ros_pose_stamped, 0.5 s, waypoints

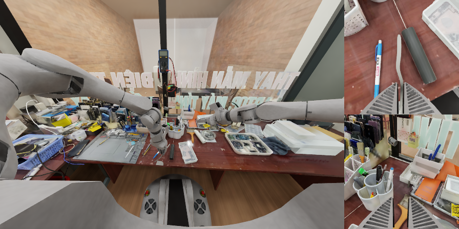R 381 -183 207, 69 42 -58, 52 -85 0, 26. L 210 91 50, 17 -9 -98, -48 -88 0, 9. Base. Camera -235 25 618, 86 0 -50, 0 -100 0
right_pose: {position: {x: 0.3814, y: -0.1830, z: 0.2075}, orientation: {x: -0.856, y: -0.241, z: -0.439, w: 0.122}}
right_gripper: {position: 0.0257}
left_pose: {position: {x: 0.2097, y: 0.0909, z: 0.0496}, orientation: {x: 0.965, y: -0.245, z: 0.093, w: 0.024}}
left_gripper: {position: 0.0086}
base: {forward: 0.0000, left: 0.0000, turn_left: 0.000}

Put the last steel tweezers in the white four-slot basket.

right_pose: {position: {x: 0.3813, y: -0.1830, z: 0.2076}, orientation: {x: -0.857, y: -0.242, z: -0.439, w: 0.122}}
right_gripper: {position: 0.0265}
left_pose: {position: {x: 0.2691, y: 0.1250, z: 0.1060}, orientation: {x: 0.904, y: -0.212, z: 0.350, w: 0.126}}
left_gripper: {position: 0.0050}
